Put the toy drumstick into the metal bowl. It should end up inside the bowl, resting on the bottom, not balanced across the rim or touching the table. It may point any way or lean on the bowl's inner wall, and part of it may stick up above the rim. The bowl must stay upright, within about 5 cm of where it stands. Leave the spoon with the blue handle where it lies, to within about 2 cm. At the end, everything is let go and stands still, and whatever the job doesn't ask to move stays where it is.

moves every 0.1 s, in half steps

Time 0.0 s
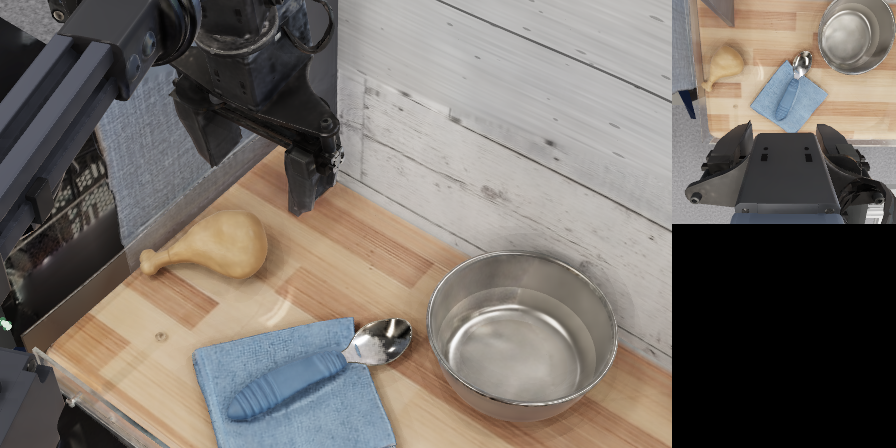C550 R493607348511599508419504558052

R493514519495522507500
R487526536492544515500
R482542545491550519500
R478550545489550522500
R480552543491552521500
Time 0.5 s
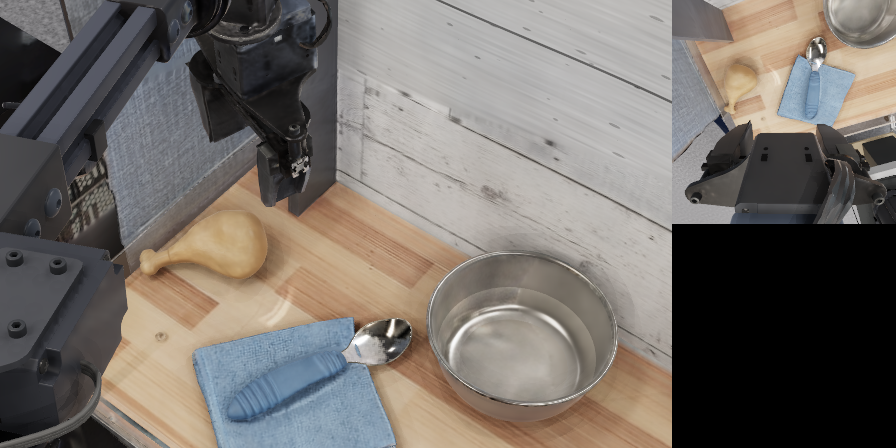C550 R490615357500600501448499586052

R482554543493552521500
R483556539497552523500
R485554540501554522500
R487556536503554522500
R489558534505554522500
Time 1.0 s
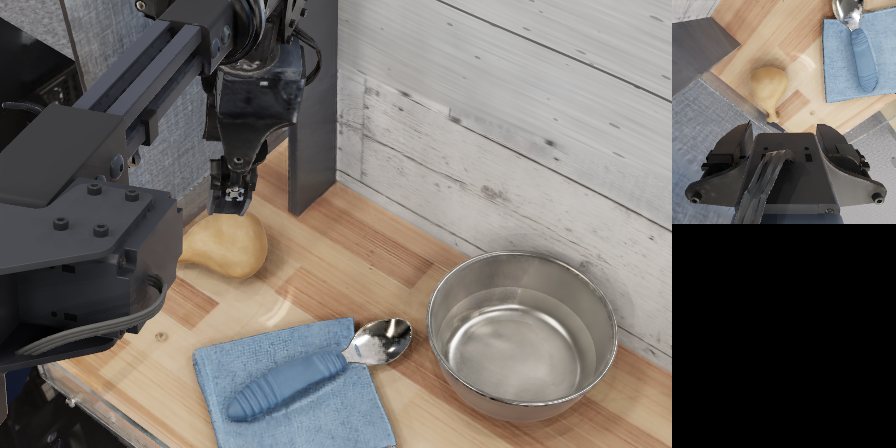C550 R484627368482598507494492599052

R488558528507554521500
R489562524507554519500
R492558515502532512500
R493550507499510504500
R494530503
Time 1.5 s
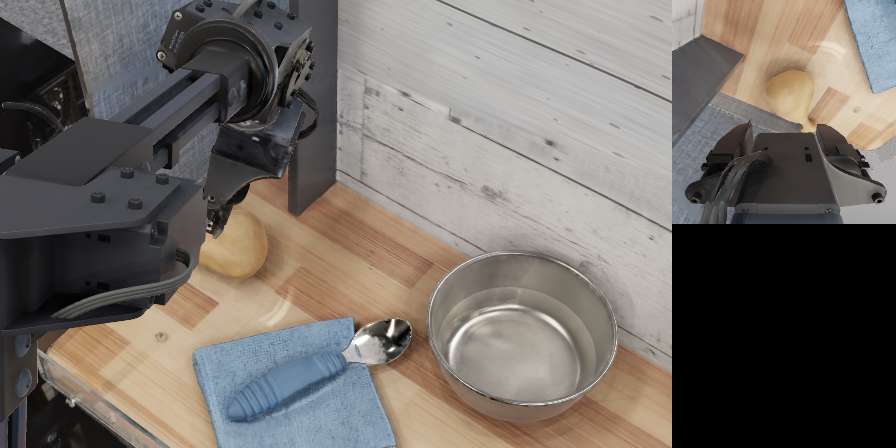C550 R482639374476595518524488596052

R498512500
R500502500
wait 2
R492516499
R486528500
R482542499498500502500
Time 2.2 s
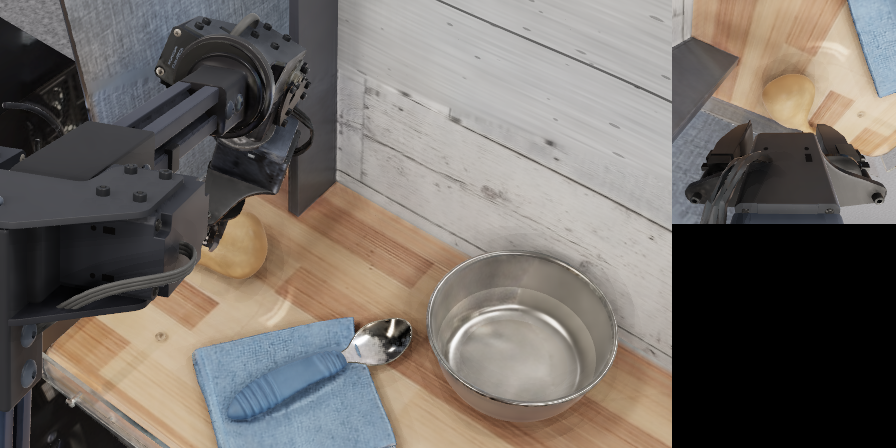C550 R481642374476595519525487596052

R482546500
R486542502
R490536501
R492528501
R494520501
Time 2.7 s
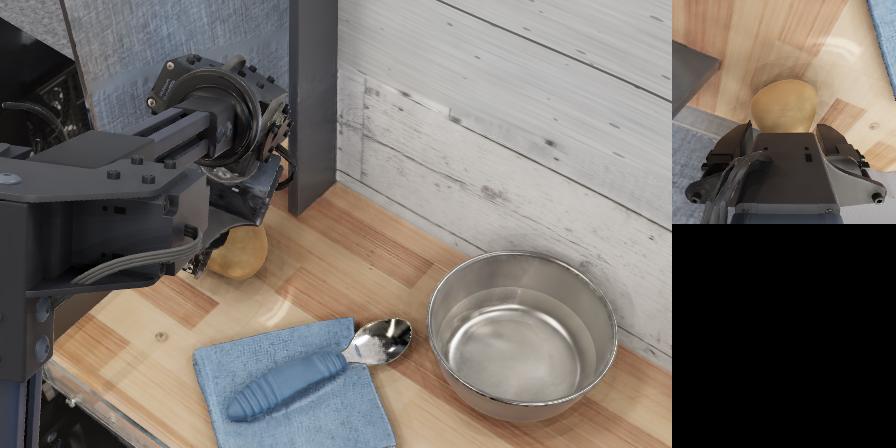C550 R478652375475595518527489596052

R498512498
R498504498
hold
hold
R504502497500500502486
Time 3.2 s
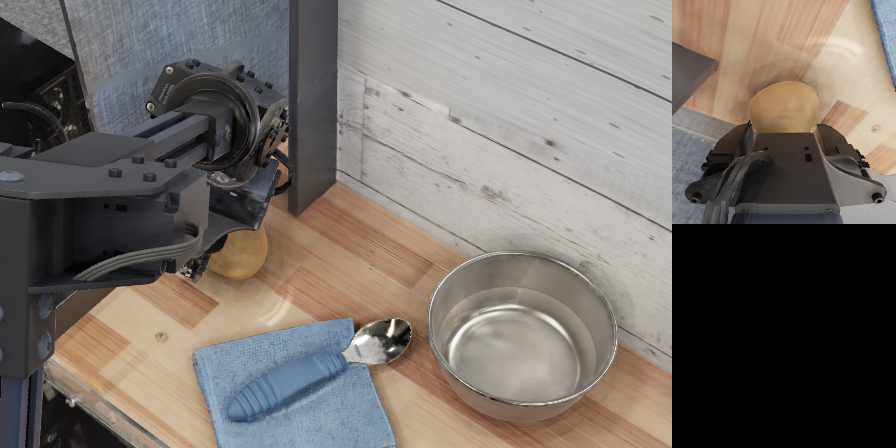C550 R477652375475595518527489596049

R505502495500500502486
R512500488500500500492
R520498483
R525498474
R533496473
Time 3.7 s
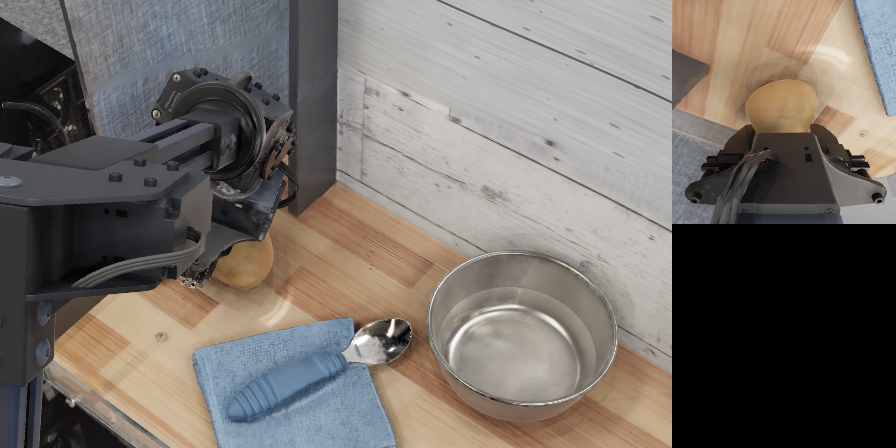C550 R479653372474595517524489596040

R531496477
R526496482
R517498490
R511498494
R508498497
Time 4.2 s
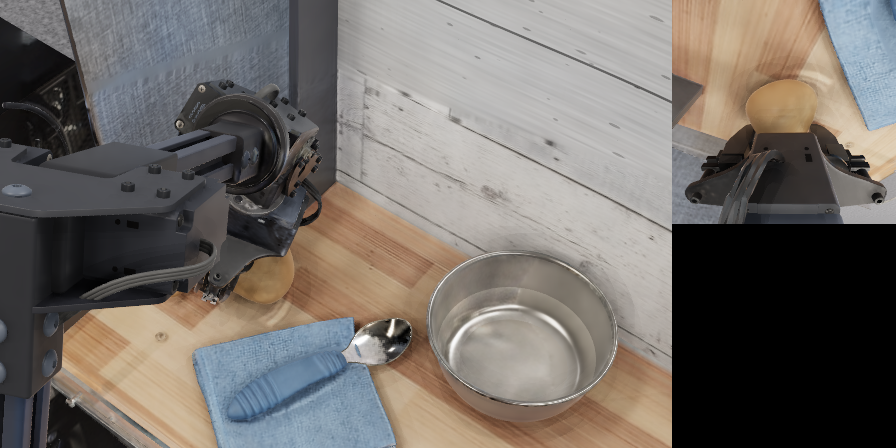C550 R482653369474595517525490596040

R508498497
R508498497
R506500497
R504500499
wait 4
R494500497498496498508
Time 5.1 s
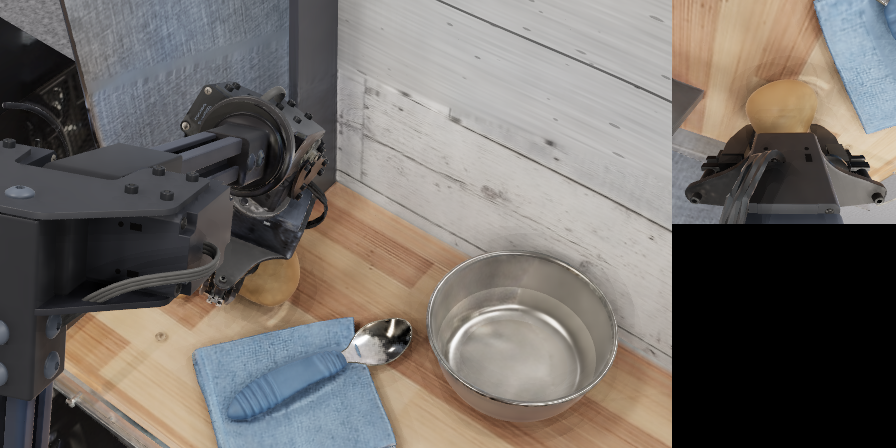C550 R483653369474595517526490596041

R487500496497492496508
R479504493493482491506
R475506491490474483500
R467506493489470481500
R465508493490470483500
